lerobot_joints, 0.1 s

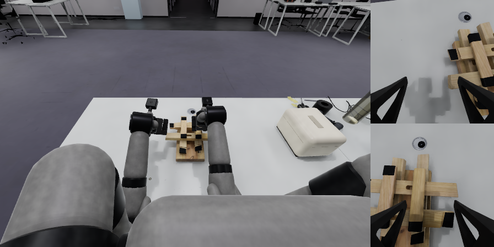R joints 17 -24 -22 -116 -33 77 -1, 551 -35 113, 60 1 -80, 3 -100 1, 85. L joints 13 7 -2 -136 -18 80 -24, 529 194 126, 64 -9 -76, -13 -99 0, 89. Torso joints 660. Base. Camera 63 61 633, 69 0 -72, 0 -100 0
{"right_j1.pos": 17.1, "right_j2.pos": -24.1, "right_j3.pos": -21.8, "right_j4.pos": -116.4, "right_j5.pos": -33.1, "right_j6.pos": 77.1, "right_j7.pos": -0.8, "right_grip.pos": 95, "left_j1.pos": 12.6, "left_j2.pos": 7.3, "left_j3.pos": -2.2, "left_j4.pos": -135.7, "left_j5.pos": -17.7, "left_j6.pos": 80.5, "left_j7.pos": -23.6, "left_grip.pos": 98, "t1.pos": 659.8, "forward.pos": 0.0, "left.pos": 0.0, "turn_left.pos": 0.0}

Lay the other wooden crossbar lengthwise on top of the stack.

{"right_j1.pos": 17.0, "right_j2.pos": -23.7, "right_j3.pos": -21.6, "right_j4.pos": -116.4, "right_j5.pos": -31.6, "right_j6.pos": 77.3, "right_j7.pos": -0.6, "right_grip.pos": 100, "left_j1.pos": 12.6, "left_j2.pos": 7.4, "left_j3.pos": -2.2, "left_j4.pos": -135.7, "left_j5.pos": -17.1, "left_j6.pos": 80.5, "left_j7.pos": -23.6, "left_grip.pos": 100, "t1.pos": 659.8, "forward.pos": 0.0, "left.pos": 0.0, "turn_left.pos": 0.0}
